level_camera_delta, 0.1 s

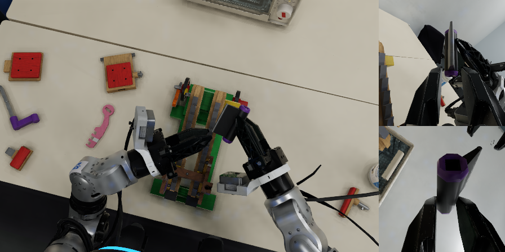R 89 578 163, -45 -6 89, -49 -82 -30, 18. L 24 589 141, 92 -9 37, 19 -74 -65, 19. Camera 808, 0 97 26, 100 0 0

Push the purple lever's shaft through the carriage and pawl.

R500500500500500500482 L490500495500501499501
